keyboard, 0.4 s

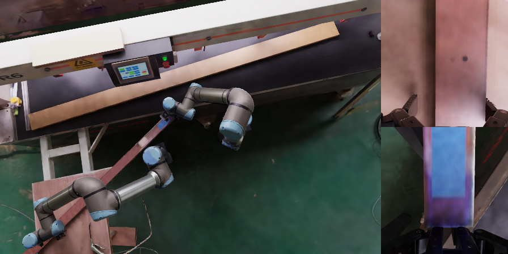R -122 1688 351, 0 100 0, -70 0 71, 14. L -862 1690 -409, 0 100 0, -70 0 71, 88. Camera 1701, 0 99 15, 100 0 0

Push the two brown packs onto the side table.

R> a14 r1 s12 q1 x1 L> d1 r2 s1 q1 x1
